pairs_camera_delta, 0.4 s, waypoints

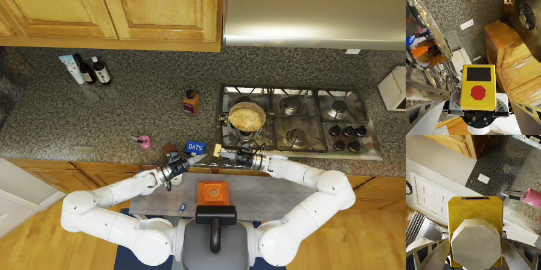R 77 86 1109, -98 -22 -4, -5 6 100, 44. L 11 93 1105, 90 -42 10, 8 -6 -99, 64. Camera 1172, -1 -51 -86

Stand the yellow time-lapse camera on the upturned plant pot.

R: position x=-2 y=-4 z=+1 rotation rx=+0.1 ry=-1.0 rz=+1.2 grip=-44 | L: position x=+0 y=-1 z=-1 rotation rx=-0.6 ry=+0.4 rz=-1.4 grip=-1
